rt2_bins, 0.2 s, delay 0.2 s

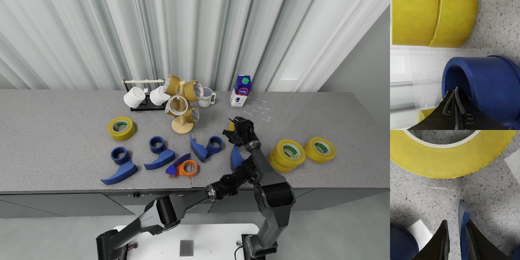R 433 -245 61, 26 -15 -95, -53 -85 -1, 11. L 326 -320 60, 58 -71 -41, -38 21 -90, 0. Camera 0 1 783, 57 -5 -82, -2 -100 4

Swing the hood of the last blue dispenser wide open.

0 128 128 128 128 128 128 229 128 128 128 128 128 128 255
